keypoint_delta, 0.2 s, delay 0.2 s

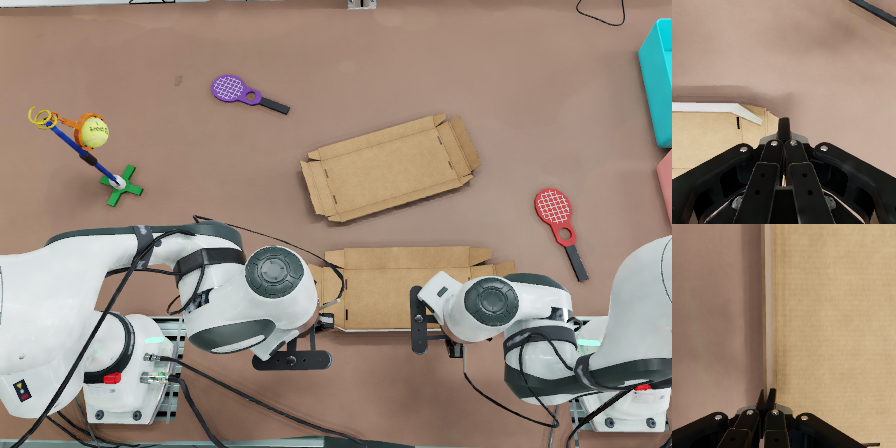R 194 987 101, 0 100 0, 1 0 100, 4. L -102 882 88, -1 99 -11, -100 -1 -3, 0. Camera 1036, -4 94 33, 100 4 0

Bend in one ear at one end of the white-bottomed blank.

R500500500500500505500500496 L508503493501499499501499497
